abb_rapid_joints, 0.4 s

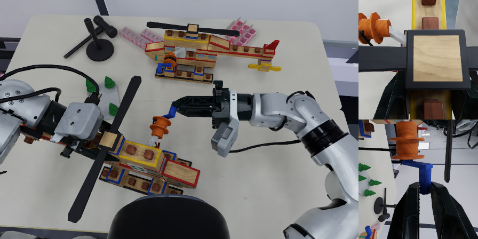R joints -89 -70 75 8 9 -55 5, 277 -2 291, 6 99 -12, 4 11 99, 11. L joints -122 94 -94 -8 -71 14 -88, 196 107 280, -22 -75 -63, -96 29 -1, 31. Camera 63 -5 700, 42 1 -91, 1 -100 0
T_ROB_R: MoveAbsJ [-88.7,-69.7,75.2,7.9,8.8,-55.3,5.0], vmax, fine, tool0;
T_ROB_R: g_MoveTo 11.1;
T_ROB_L: MoveAbsJ [-122.2,94.4,-93.7,-8.1,-71.5,14.2,-88.1], vmax, fine, tool0;
T_ROB_L: g_MoveTo 31.4;

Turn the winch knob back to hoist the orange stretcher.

T_ROB_R: MoveAbsJ [-83.0,-68.5,73.9,8.5,-0.8,-56.5,-2.2], vmax, fine, tool0;
T_ROB_R: g_MoveTo 0.0;
T_ROB_L: MoveAbsJ [-122.2,94.3,-93.7,-8.1,-71.4,14.1,-88.2], vmax, fine, tool0;
T_ROB_L: g_MoveTo 0.0;
